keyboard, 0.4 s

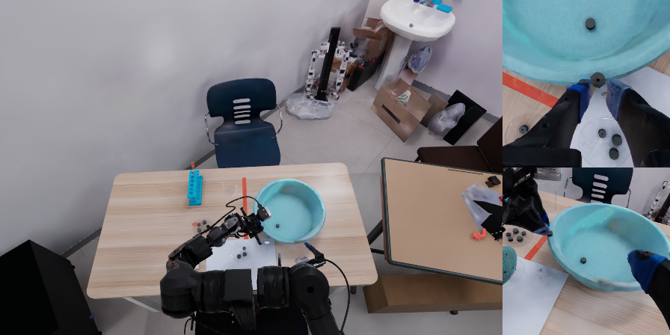R 129 1013 325, -32 18 93, 93 -12 34, 94. L 18 1113 451, 48 83 27, 45 3 -89, 13. Camera 1238, -2 83 56, 100 2 0

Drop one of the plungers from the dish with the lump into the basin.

L> d50 f38 w35 i2 q13 l5 x13
